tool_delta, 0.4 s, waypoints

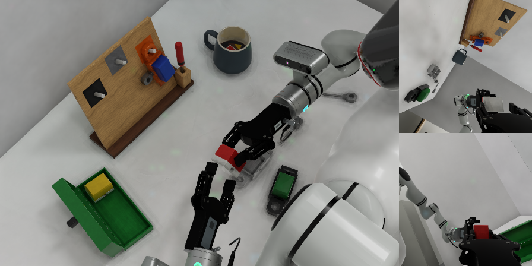R 59 867 451, -70 -6 -72, -66 44 61, 33. L 35 874 407, 30 -9 95, -49 -87 8, 60. Camera 1079, 0 87 50, 100 0 0

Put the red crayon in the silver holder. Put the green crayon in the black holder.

R489508490496484495489 L503490488506502515487
